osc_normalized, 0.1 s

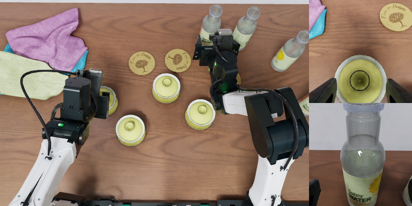R 533 -160 118, 98 2 -20, 2 -100 0, 91. L 331 199 134, 68 -12 -72, -16 -99 1, 53. Camera 23 45 913, 34 -2 -94, 0 -100 2

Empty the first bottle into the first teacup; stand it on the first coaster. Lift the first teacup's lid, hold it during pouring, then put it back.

[0.056, 0.015, -0.010, 0.000, 0.000, 0.000, -1.00, 0.025, -0.002, -0.024, -0.001, -0.007, 0.000, -0.14]
